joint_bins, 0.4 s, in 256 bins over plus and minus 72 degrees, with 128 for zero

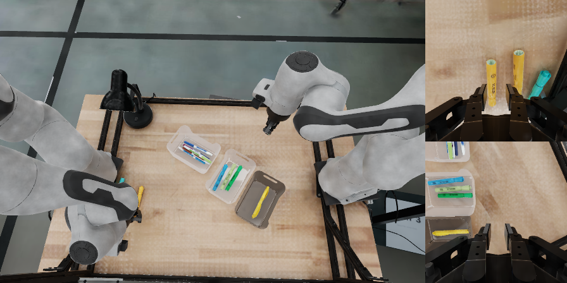R joints -35 -35 5 -166 4 130 -38, 119 -170 251, 0 0 -100, 85 -52 0, 21. L joints 66 -9 -110 -173 17 151 -24, -132 320 54, 48 -4 -87, 11 99 1, 28. Camera -305 37 1043, 42 -1 -91, 2 -100 2

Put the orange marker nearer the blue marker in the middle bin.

128 128 128 128 128 128 128 64 145 121 110 128 123 136 132 83
